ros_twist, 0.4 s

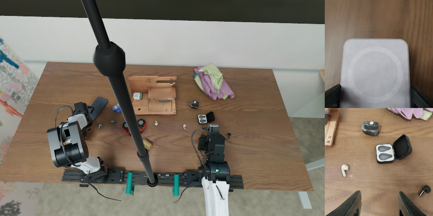R 194 -254 148, 83 -3 -56, -3 -100 1, 35. L 200 428 48, -6 56 -83, 99 12 1, 64. Camera -152 -36 1001, 49 0 -87, 3 -100 1

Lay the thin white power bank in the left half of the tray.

right_twist: {linear: {x: 0.000, y: 0.000, z: 0.000}, angular: {x: 0.00, y: 0.00, z: 0.00}}
right_gripper: {position: 0.034}
left_twist: {linear: {x: 0.099, y: -0.305, z: 0.057}, angular: {x: -0.03, y: 0.00, z: -1.15}}
left_gripper: {position: 0.053}
